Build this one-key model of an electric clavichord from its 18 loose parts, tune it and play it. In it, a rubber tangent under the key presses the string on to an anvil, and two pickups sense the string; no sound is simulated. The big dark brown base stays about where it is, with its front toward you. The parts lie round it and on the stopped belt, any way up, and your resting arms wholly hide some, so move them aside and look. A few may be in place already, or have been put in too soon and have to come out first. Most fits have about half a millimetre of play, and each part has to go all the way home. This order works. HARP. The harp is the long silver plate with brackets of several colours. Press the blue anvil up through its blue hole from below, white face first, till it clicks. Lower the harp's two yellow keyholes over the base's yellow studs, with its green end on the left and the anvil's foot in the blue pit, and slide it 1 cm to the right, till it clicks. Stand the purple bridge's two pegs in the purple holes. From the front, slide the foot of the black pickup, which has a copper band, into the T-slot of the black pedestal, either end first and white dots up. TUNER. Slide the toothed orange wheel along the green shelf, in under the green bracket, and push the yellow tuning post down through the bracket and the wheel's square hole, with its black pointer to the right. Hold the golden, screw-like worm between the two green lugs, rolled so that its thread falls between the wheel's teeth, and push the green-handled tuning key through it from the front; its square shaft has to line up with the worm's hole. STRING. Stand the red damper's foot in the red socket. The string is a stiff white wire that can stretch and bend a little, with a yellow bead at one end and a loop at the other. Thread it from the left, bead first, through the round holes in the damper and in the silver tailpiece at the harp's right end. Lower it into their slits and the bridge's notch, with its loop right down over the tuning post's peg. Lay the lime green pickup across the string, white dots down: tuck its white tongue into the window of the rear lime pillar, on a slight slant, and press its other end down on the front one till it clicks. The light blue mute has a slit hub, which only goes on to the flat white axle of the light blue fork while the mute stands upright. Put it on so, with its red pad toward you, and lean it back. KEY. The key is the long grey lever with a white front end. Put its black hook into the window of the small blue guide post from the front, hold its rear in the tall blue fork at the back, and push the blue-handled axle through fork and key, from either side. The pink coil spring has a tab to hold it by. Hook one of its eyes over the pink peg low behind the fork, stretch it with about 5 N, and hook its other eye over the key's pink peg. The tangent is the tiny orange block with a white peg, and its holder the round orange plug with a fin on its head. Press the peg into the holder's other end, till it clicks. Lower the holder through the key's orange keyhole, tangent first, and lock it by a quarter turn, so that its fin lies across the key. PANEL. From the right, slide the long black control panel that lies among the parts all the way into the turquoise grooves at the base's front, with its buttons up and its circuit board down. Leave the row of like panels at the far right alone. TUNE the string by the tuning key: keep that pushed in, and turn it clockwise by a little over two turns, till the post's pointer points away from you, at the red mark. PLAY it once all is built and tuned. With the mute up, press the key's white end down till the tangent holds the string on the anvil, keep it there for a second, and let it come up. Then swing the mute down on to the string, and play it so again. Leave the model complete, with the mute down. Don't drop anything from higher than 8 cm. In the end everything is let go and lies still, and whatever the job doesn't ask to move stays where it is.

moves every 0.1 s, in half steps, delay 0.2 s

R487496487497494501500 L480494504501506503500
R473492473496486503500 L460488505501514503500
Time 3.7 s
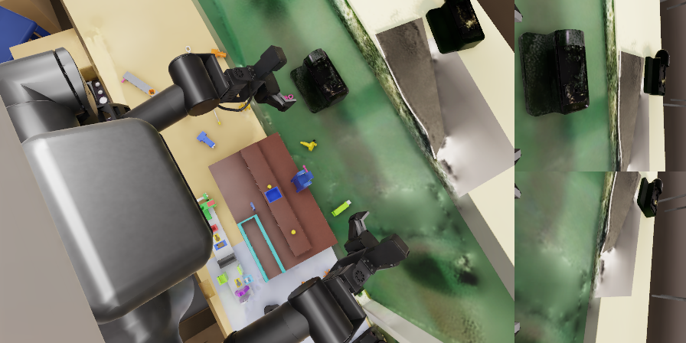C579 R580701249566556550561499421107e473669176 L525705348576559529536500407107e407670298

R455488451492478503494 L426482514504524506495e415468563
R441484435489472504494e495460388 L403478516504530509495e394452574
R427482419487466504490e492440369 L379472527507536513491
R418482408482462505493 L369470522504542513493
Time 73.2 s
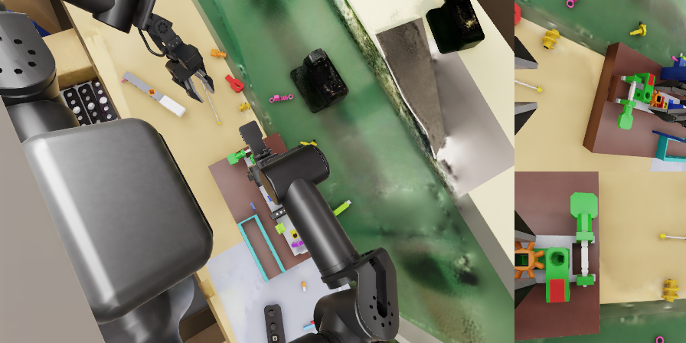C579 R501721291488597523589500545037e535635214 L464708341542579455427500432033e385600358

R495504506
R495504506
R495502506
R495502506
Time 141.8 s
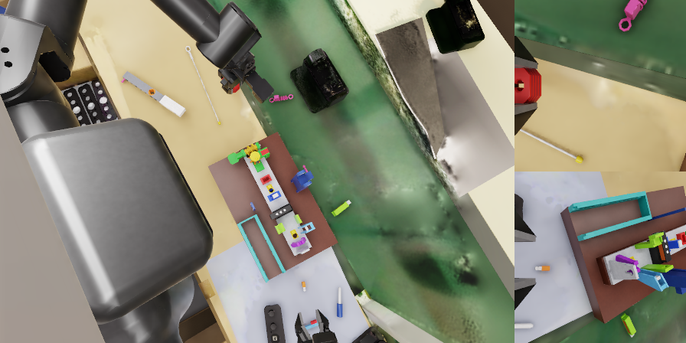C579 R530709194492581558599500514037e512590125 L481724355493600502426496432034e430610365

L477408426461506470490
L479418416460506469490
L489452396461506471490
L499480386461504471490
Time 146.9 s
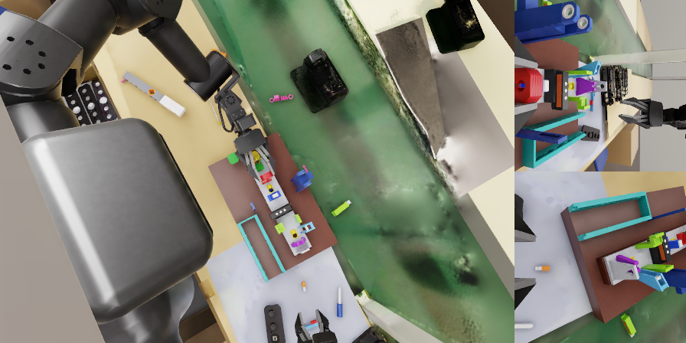C579 R530709194492581558599500514037e512590125 L506710282543528414411500455034e436635355

L500506500
L501504498
hold
hold
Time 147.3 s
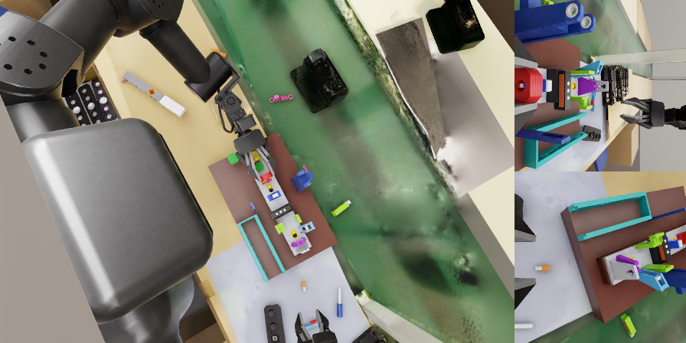C579 R530709194492581558599500514037e512590125 L506711282543528414411500455034e436636354

hold
L500502500500500500514
L500502500500500500508
L500500500500500500505
hold
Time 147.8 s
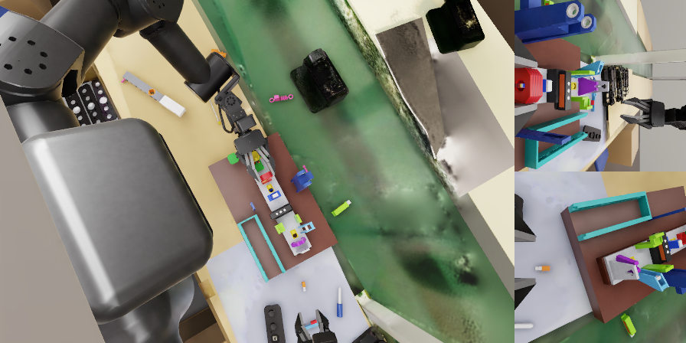C579 R530709194492581558599500514037e512590125 L506712282543528414411500455038e436636354

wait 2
L495482511
L489468521
L488462532
L487462531
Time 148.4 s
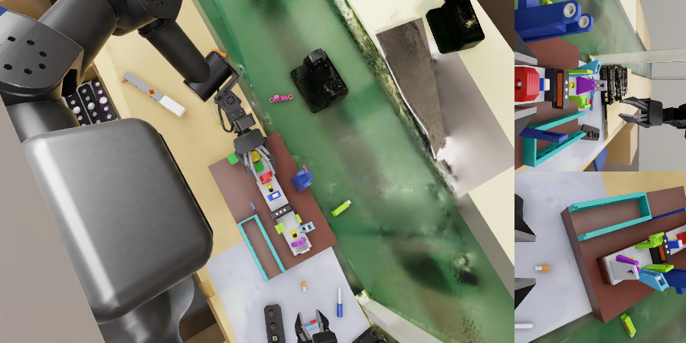C579 R530709194492581558599500514037e512590125 L505709283543527414411500455041e435634355

L492476521
L497492510
hold
hold
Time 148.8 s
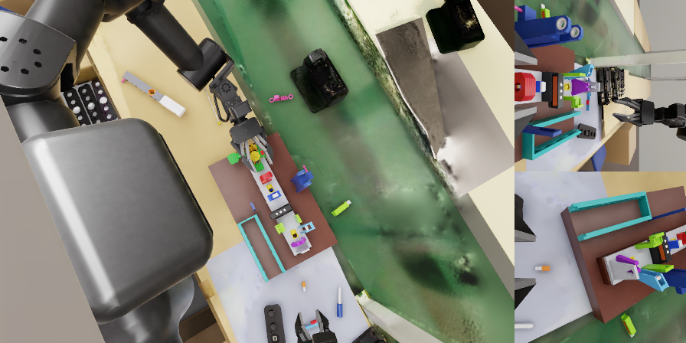C579 R530709194492581558599500514037e512590125 L504703287543527414411500455041e431629359

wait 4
L490506515505500503500
L481510533511502505500
L468516560519502507500
L460518576524500510500
L452522597530500512500
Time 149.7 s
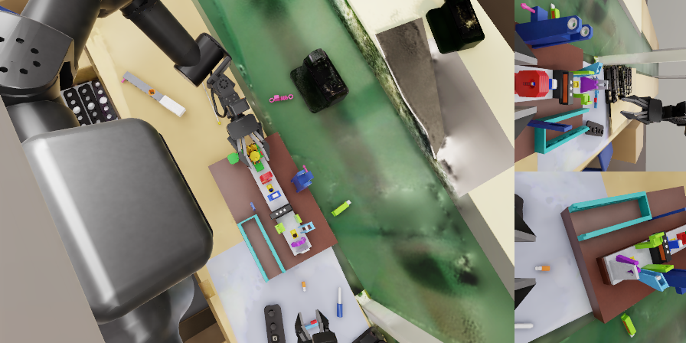C579 R530709194492581558599500514037e512590125 L500705292541533415410500456041e428626360

L447524606533500514500
L447524612534500512500
L445522611534500512500
L445524611533500514500
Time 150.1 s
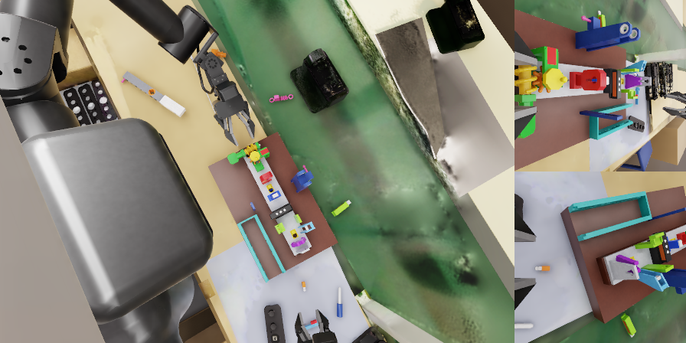C579 R530709194492581558599500514037e512590125 L489711311536555424409500458041e418617364

L446524609533500514500
L446524609534500512505
L446524609533500514505
L446524609533500514506
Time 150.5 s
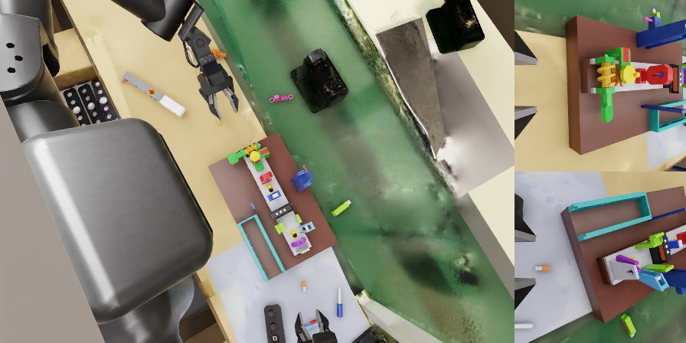C579 R530709194492581558599500514037e512590125 L477717333528575440409501459042e409610365

L445524611536500513500
L443526610533500514500
L442526607533500514500
L441526609535500515500
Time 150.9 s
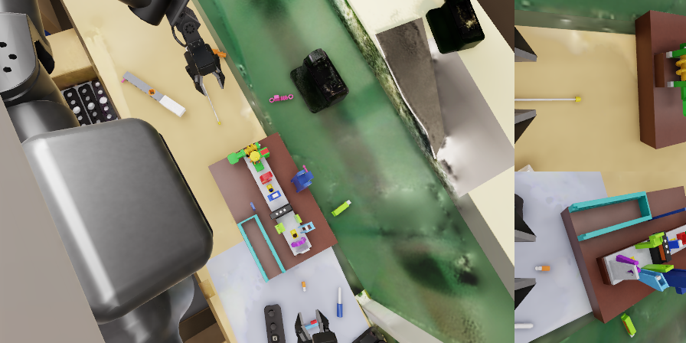C579 R530709194492581558599500514037e512590125 L465723355518590460408501460048e403607364

L441526609533500514500
L447524598529500514500
L450522591527500513500
L461518570521502511500
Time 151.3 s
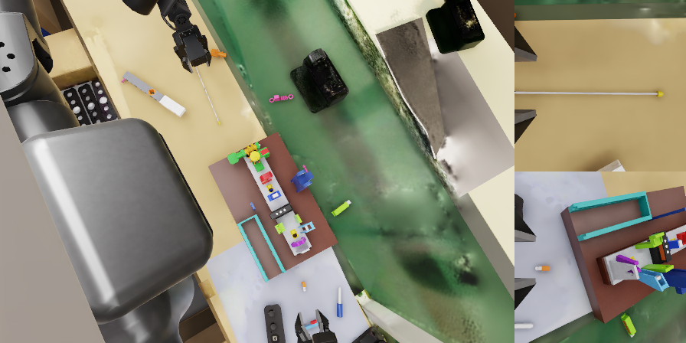C579 R530709194492581558599500514037e512590125 L453728377508598483408501461048e401607364

L468516556518502509500
L479512537513502506500
L486508524507500504500
L495504511
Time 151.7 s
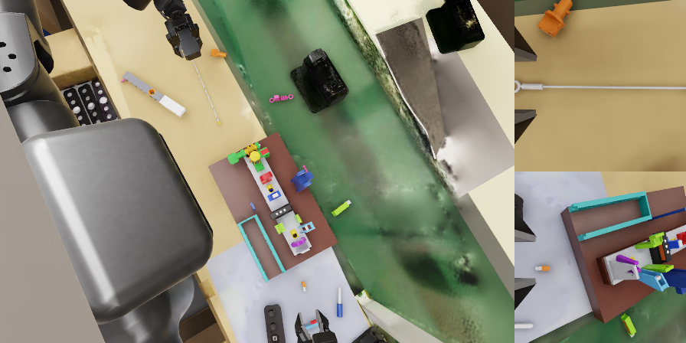C579 R530709194492581558599500514037e512590125 L445731391501600497408500462048e402607364

L498502504
hold
hold
L502520496
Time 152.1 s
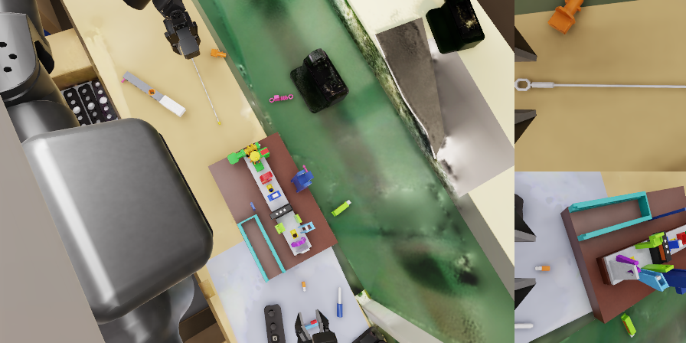C579 R530709194492581558599500514037e512590125 L444732393500600499408499461048e403608364

L504534496
L501538494
L498524495
L497520496500502500490
L499518497500500500490
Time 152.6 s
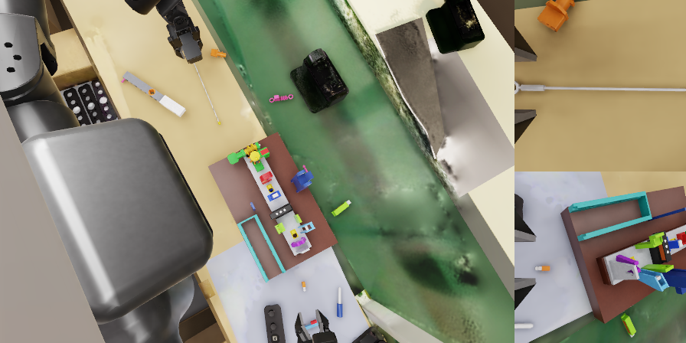C579 R530709194492581558599500514037e512590125 L445737393500600500408500462048e407610364

L499518497499500502493
L498518499
L498516499
L499516497
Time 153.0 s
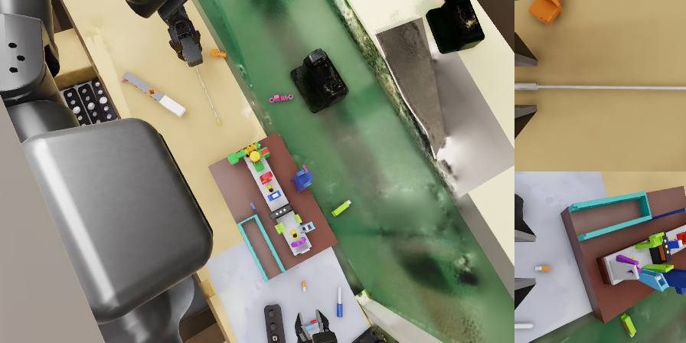C579 R530709194492581558599500514037e512590125 L445741392500600500408500462039e409612364

L501512498
L498508499
L498504499500500500462
L500502500500500500462
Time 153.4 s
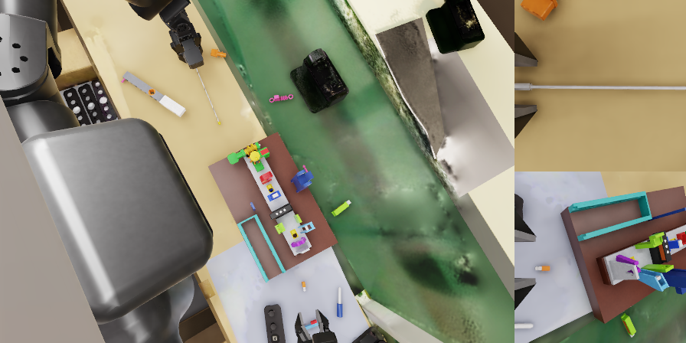C579 R530709194492581558599500514037e512590125 L445743392499600500408499462039e411614364

L501502498500500500475
L496502498500500500494
L496502498500500500495
L496502498500500500495
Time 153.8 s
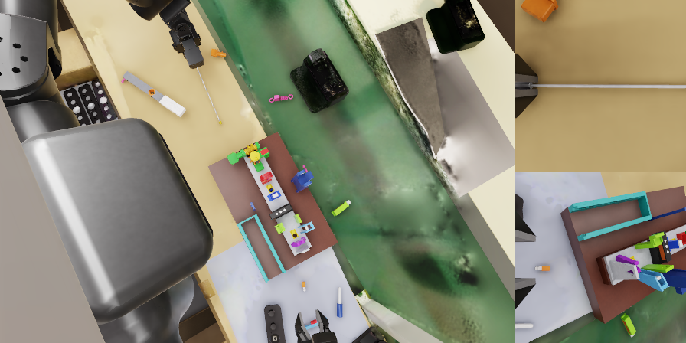C579 R530709194492581558599500514037e512590125 L445743392500600500408500462007e411614364

L496502498
L496502498
L496502498
L496502498
L496502498
L496502498
L496502498
L496502498
L496486498
L496472498
L504446497
L510428494
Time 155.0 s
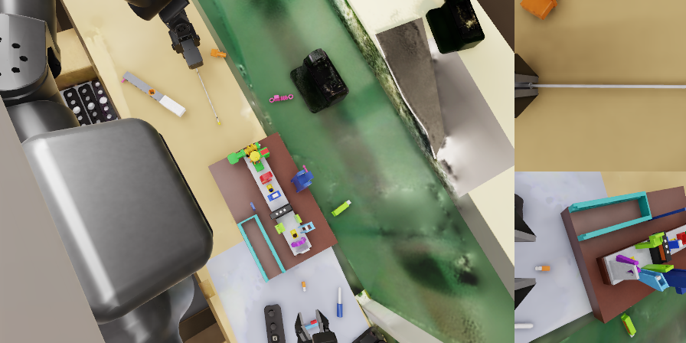C579 R530709194492581558599500514037e512590125 L444742392499600500407499462007e409613364

L521412486502496496495
L526404479
L530400475500496496495
L529400478
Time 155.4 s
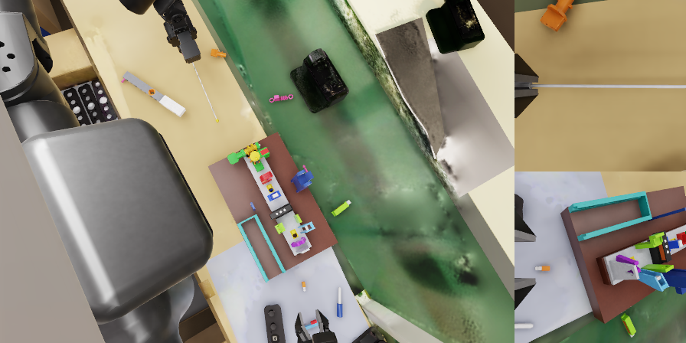C579 R530709194492581558599500514037e512590125 L445728389498600500408498462007e398606363

L530404475
L530408470502496496495
L544440448
L555470429500498496495
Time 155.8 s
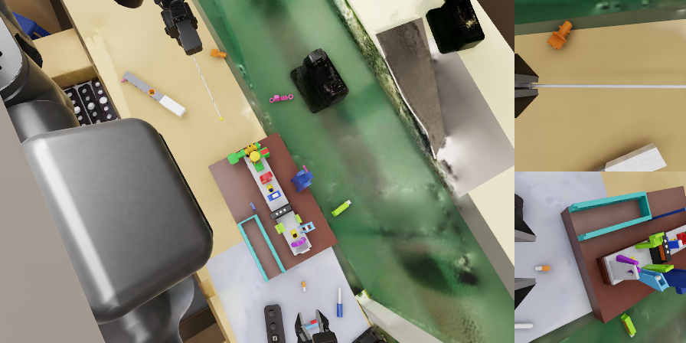C579 R530709194492581558599500514037e512590125 L449709383498600500409498460007e387602359

L556490414499500497495
L556496414
L556502410498500499495
L554504409
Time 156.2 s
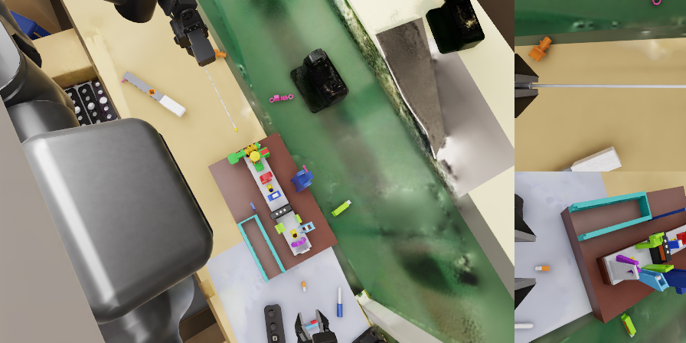C579 R530709194492581558599500514037e512590125 L459703370500600501410500457007e388601359

L549516419499500502495
L543526427
L532530444
L524528456
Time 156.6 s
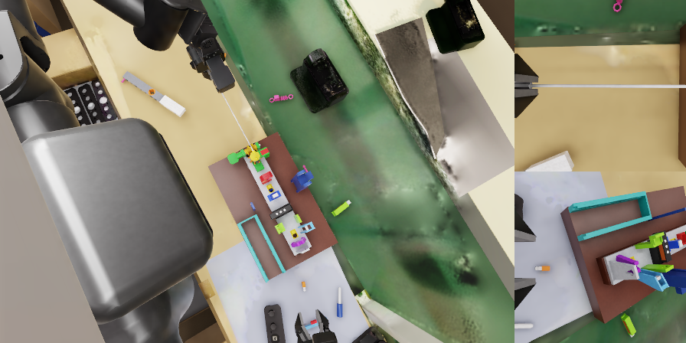C579 R530709194492581558599500514037e512590125 L469705354499600501411500455007e400603364

L516520472
L512512481
L506506492
L505502498
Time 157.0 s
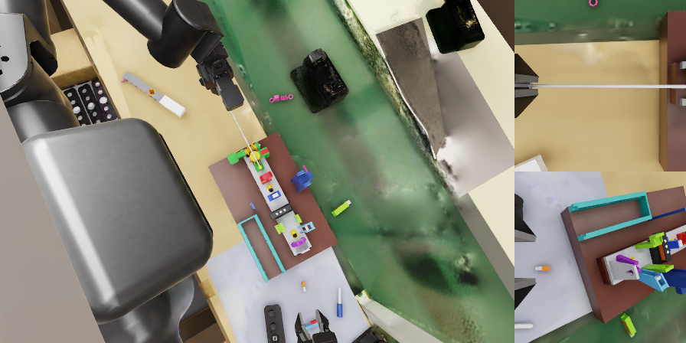C579 R530709194492581558599500514037e512590125 L473710346499600501410499456007e410606366

hold
hold
hold
hold
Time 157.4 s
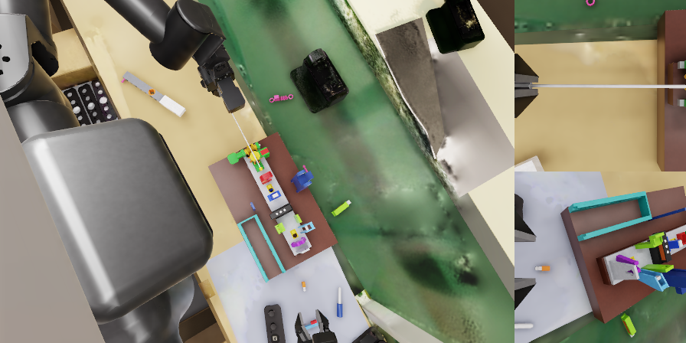C579 R530709194492581558599500514037e512590125 L474711346499600501410499456007e412606366

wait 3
L504500497
L507502495
L508502493
L505500494
L504500493
L504500493
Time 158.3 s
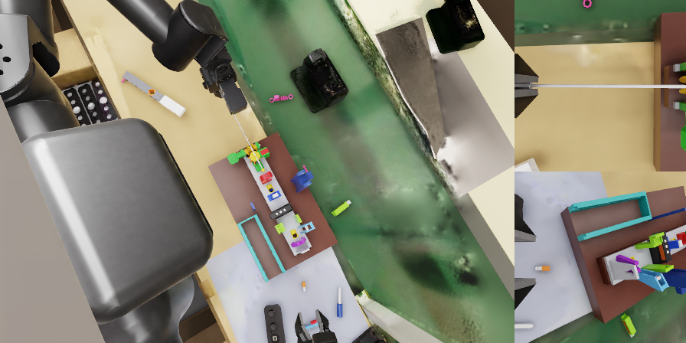C579 R530709194492581558599500514037e512590125 L475711345499600501410499456007e413607366

L503500490
L503498490
L504498488
L505500489
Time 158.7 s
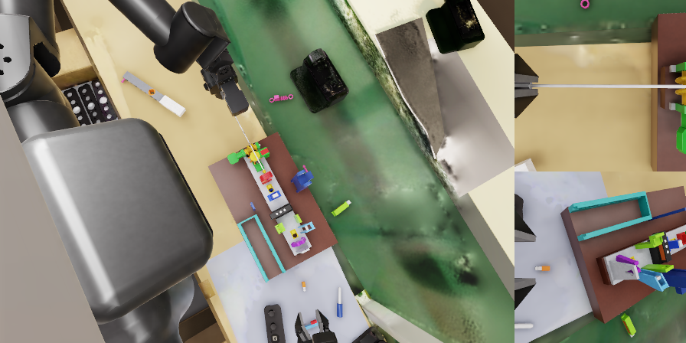C579 R530709194492581558599500514037e512590125 L476711344499600501410499455007e415607366

L506500487
L505500485
L504500487
L506500487
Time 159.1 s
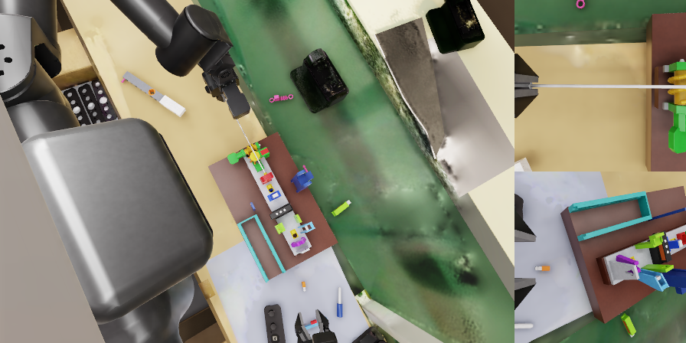C579 R530709194492581558599500514037e512590125 L477711342499600501411499455007e416608366

L506500487
L506498487
L502498492
hold
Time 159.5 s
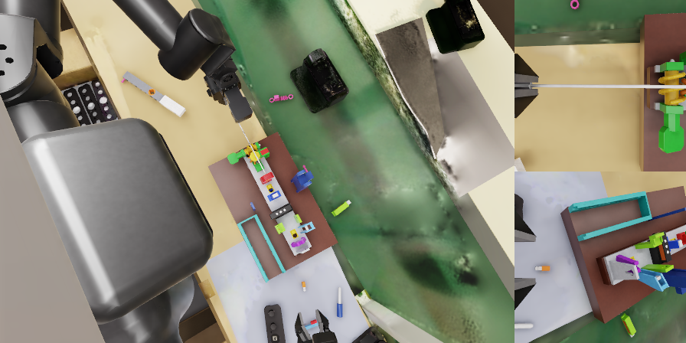C579 R530709194492581558599500514037e512590125 L478711339499600501410499455007e419608366

hold
hold
L512500475
L525500450
L533498434
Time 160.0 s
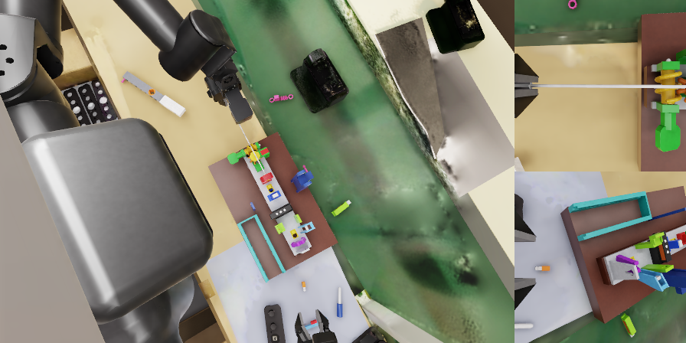C579 R530709194492581558599500514037e512590125 L478711338499600501411499455007e420609366

L533500434
L533500434
L533500434
L533500434
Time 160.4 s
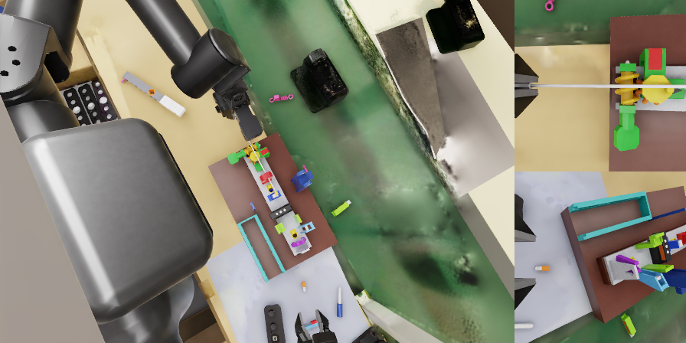C579 R530709194492581558599500514037e512590125 L484711327499600501411499455007e431614364

L532500436
L530500435
L531502433
L529502436
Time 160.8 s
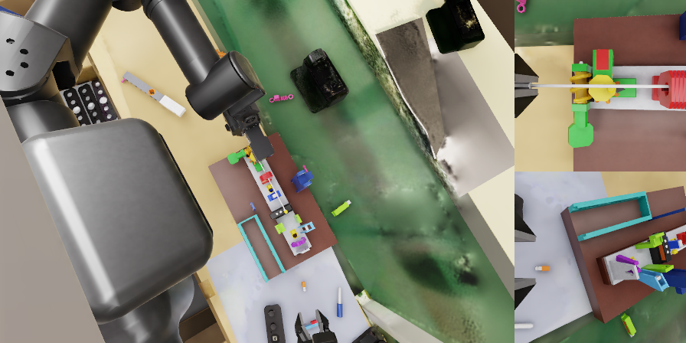C579 R530709194492581558599500514037e512590125 L491710314499600501411500455007e443621359

L524500447e548518470
L521500459e546498478
L520498483
L518496487
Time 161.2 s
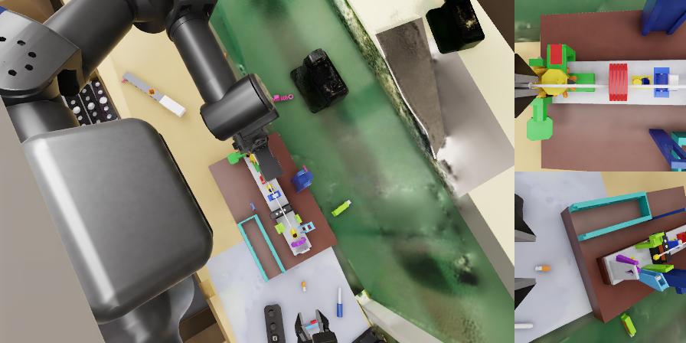C579 R530709194492581558599500514037e512590125 L495711303498600500410498456007e452627353

L512498484
L515498483
L513498488
L510498489
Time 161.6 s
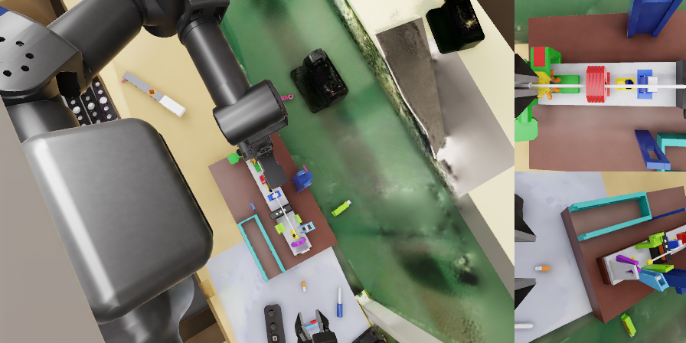C579 R530709194492581558599500514037e512590125 L497711299499600500410499456007e457627350

L510498489
L511498487
L510500489
L509500496e514486498
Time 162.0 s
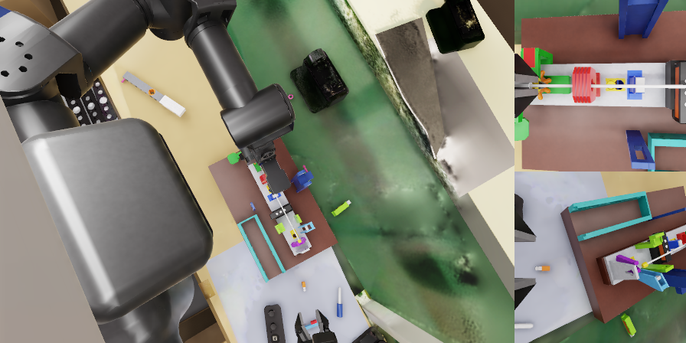C579 R530709194492581558599500514037e512590125 L499711296499600500410499456007e461626349

Le509484500
L505498507
hold
hold
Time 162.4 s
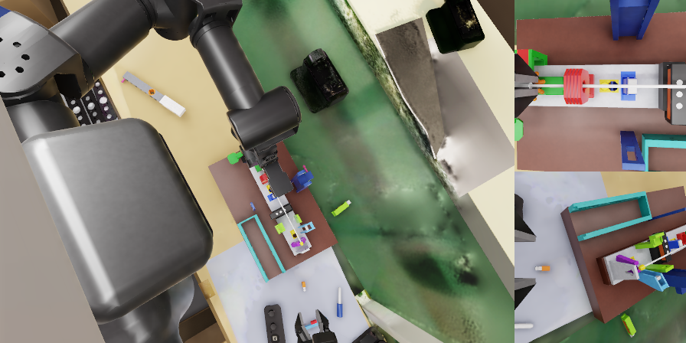C579 R530709194492581558599500514037e512590125 L500710295499600500410499456007e463625348

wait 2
L500500496
L503502490
L504502487
L504500488e517486493
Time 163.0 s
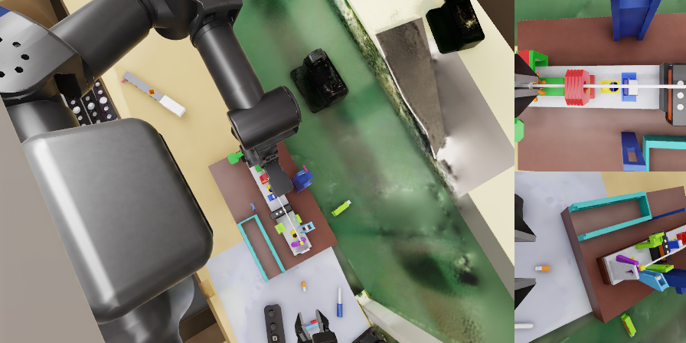C579 R530709194492581558599500514037e512590125 L500710295499600501410499456007e463624347

L503500490e520476496
L511498496
L509498496
L506500492
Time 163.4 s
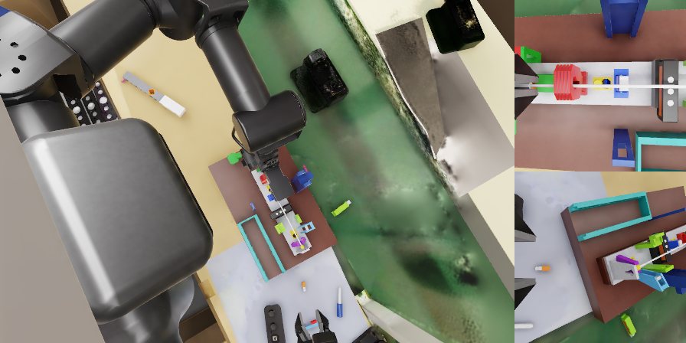C579 R530709194492581558599500514037e512590125 L500711292499600500410499456007e466623346

L506500492e521474495
L505500489e525466495
L513498497
L511498492
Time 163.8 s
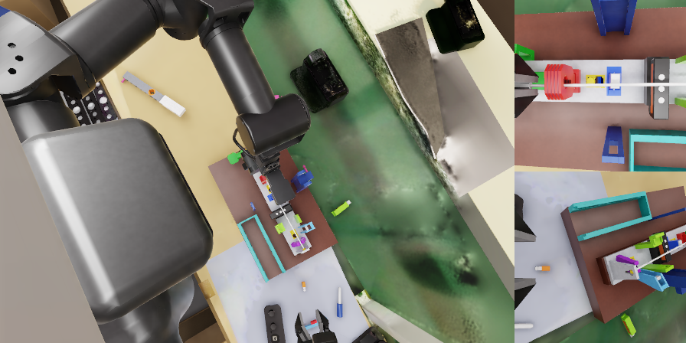C579 R530709194492581558599500514037e512590125 L501711290498600500411498455007e469621345

L507500490
L505500494e516476495
Le513476497
L505498507
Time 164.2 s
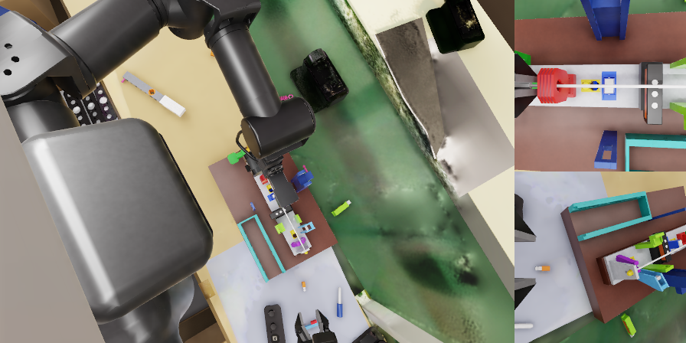C579 R530709194492581558599500514037e512590125 L502711289499600500410499455007e471619343

hold
hold
hold
L500502500
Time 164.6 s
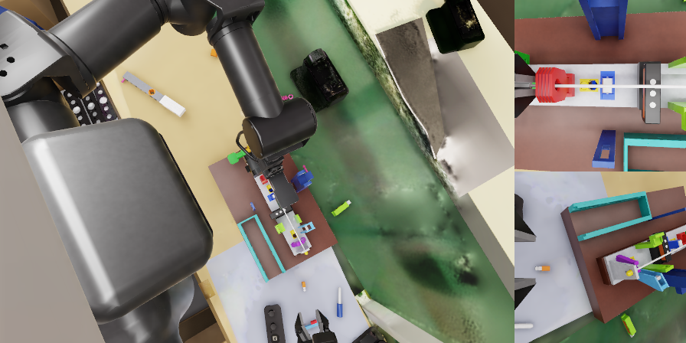C579 R530709194492581558599500514037e512590125 L503711289499600500410499456007e473616343

L501506498
L501508498
L501508498e513474496
L499508497e516468495
L505504507
L503504504
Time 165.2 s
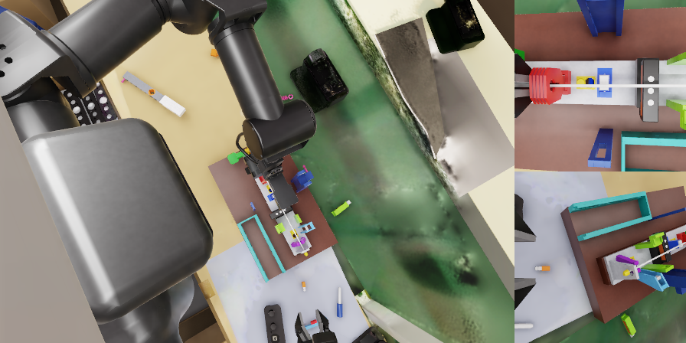C579 R530709194492581558599500514037e512590125 L503712288499600500410499456007e474615343

L500504500
L501506498
L501506498e509486496
L498506499e509484496
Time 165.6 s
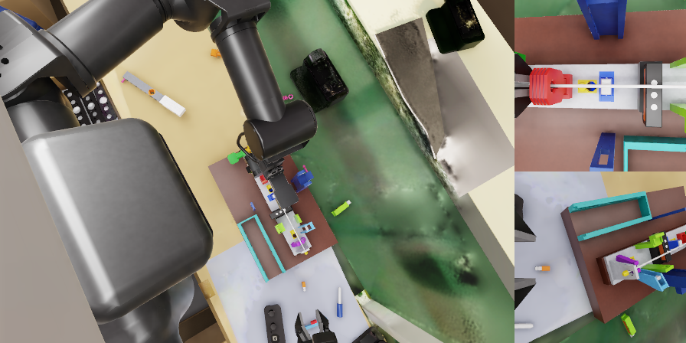C579 R530709194492581558599500514037e512590125 L503713289499600501410500456007e475613342

L503504504
L502504501
L500506500
L500506500
